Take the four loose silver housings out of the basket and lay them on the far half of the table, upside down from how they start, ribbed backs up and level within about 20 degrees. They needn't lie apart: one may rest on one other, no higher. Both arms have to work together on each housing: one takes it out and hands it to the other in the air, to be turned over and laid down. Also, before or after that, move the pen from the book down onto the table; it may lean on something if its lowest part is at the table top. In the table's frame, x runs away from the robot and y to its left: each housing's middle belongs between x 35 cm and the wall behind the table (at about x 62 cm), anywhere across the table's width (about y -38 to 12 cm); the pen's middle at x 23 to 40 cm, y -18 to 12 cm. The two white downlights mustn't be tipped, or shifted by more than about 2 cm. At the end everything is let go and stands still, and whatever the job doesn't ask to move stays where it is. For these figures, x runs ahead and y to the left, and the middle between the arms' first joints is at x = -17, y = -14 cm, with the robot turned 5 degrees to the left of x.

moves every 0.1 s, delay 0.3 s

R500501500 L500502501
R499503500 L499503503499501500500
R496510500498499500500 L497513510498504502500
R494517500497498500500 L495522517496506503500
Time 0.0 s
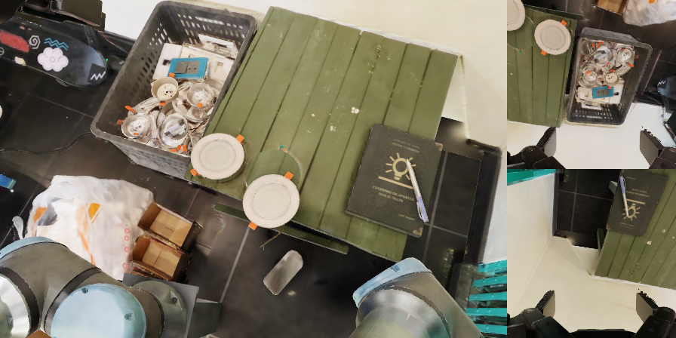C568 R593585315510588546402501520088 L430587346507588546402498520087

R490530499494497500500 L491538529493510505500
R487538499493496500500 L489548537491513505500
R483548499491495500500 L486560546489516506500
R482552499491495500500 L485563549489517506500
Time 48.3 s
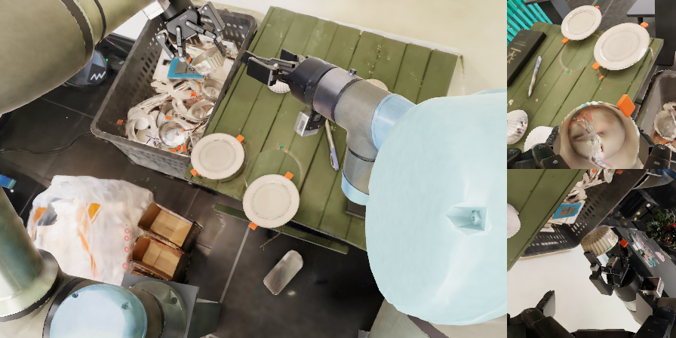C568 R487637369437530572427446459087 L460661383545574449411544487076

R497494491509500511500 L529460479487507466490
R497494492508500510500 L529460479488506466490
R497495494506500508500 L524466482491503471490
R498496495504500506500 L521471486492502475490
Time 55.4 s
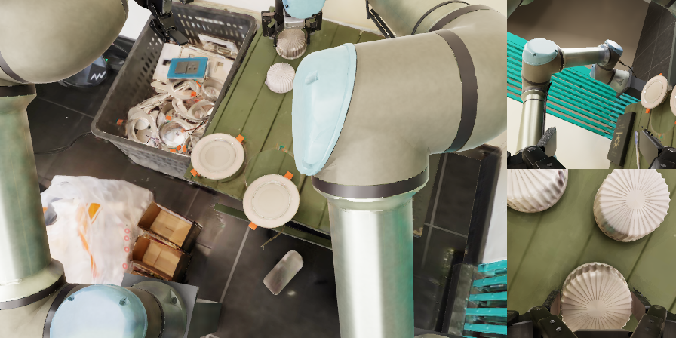C568 R505689415501600499400501494083 L455632383566504425468592477087

R500449501
R500450501
R500451501
R500452501
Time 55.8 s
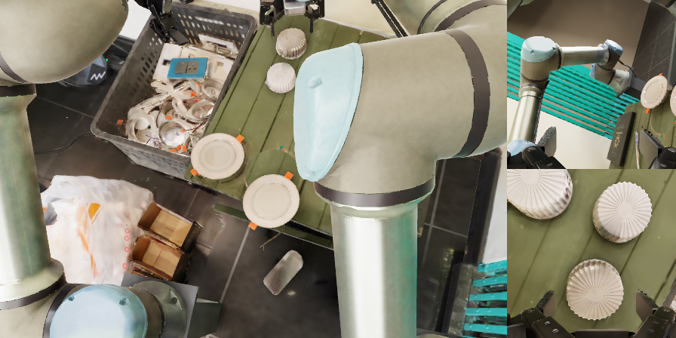C568 R505677415501600499400501494087 L455632383566504425468592477087

R500463501
R500475501
R500488500
R500493500
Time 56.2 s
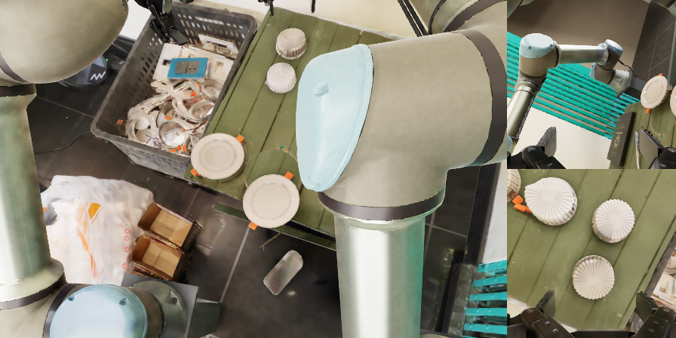C568 R505661415501600499400501494087 L455632383566504425468592477087

R500496500
R500497500
R500497500
R500497500
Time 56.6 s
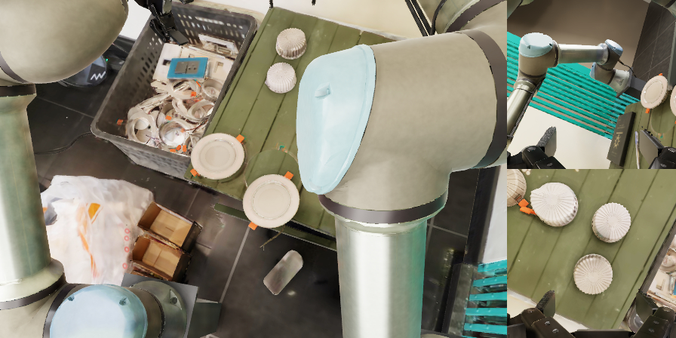C568 R505657415501600499400501494087 L455632383566504425468592477087

R500498500
hold
hold
hold
hold
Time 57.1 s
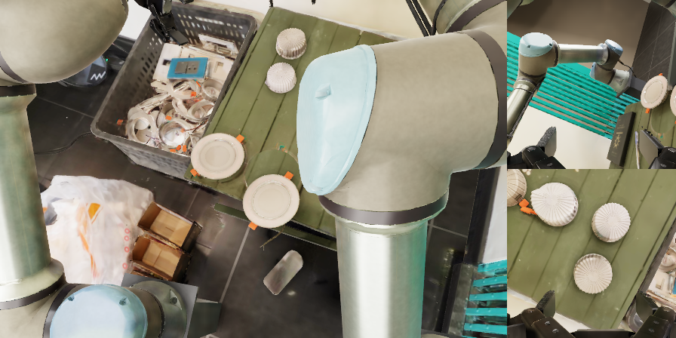C568 R505656415501600499400501494087 L455632383566504425468592477087

hold
hold
hold
hold
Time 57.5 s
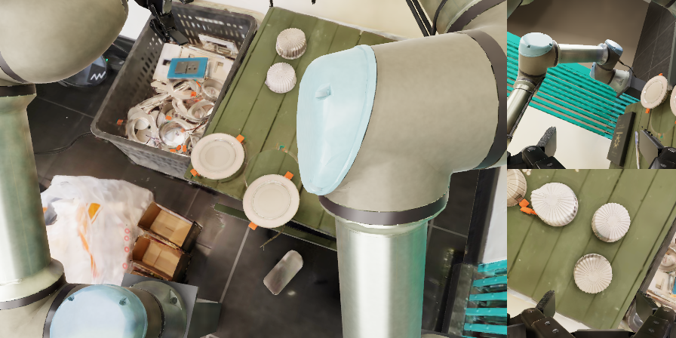C568 R505656415501600499400501494087 L455632383566504425468592477087

hold
hold
hold
hold
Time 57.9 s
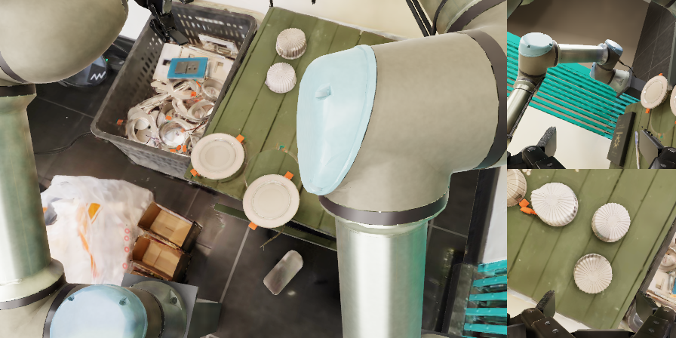C568 R505656415501600499400501494087 L455632383566504425468592477087

hold
hold
hold
hold
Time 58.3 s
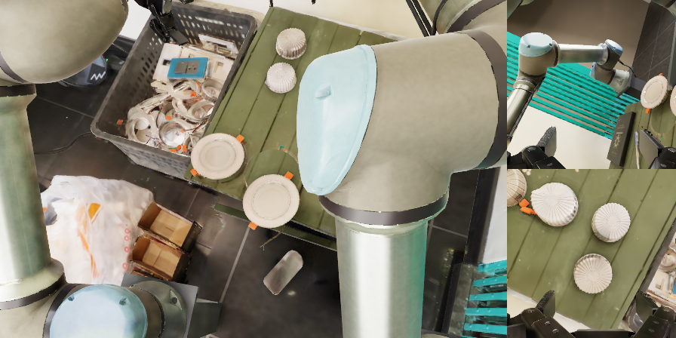C568 R505656415501600499400501494087 L455632383566504425468592477087

done
